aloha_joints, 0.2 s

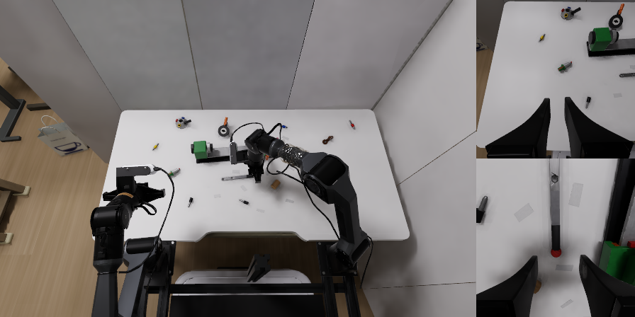R joints 42 123 -88 -4 59 -51, 312 -32 70, 2 -1 -100, 99 10 2, 47. L joints 6 31 -35 -3 57 3, 168 316 258, 64 3 -77, 5 -100 0, 16. Camera -126 32 1012, 46 0 -89, 0 -100 0
[0.101, 0.542, -0.603, -0.044, 1.000, 0.053, 0.16, 0.739, 2.146, -1.537, -0.078, 1.027, -0.892, 0.47]

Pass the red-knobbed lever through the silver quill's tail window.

[0.101, 0.542, -0.603, -0.044, 1.000, 0.053, 0.17, 0.744, 2.155, -1.541, -0.084, 1.047, -0.890, 0.48]
